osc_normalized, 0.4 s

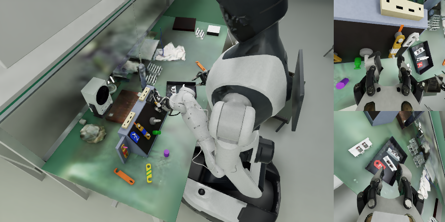R 260 -289 128, 71 41 -57, 70 -46 55, 35. L 362 25 175, 64 -23 -74, 1 -95 31, 42. Camera 48 628 995, 26 -56 -79, -91 -41 0

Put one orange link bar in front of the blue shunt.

[0.000, 0.000, 0.000, 0.000, 0.000, 0.000, 0.41, -0.042, 0.336, 0.138, -0.189, 0.023, -0.069, 0.29]
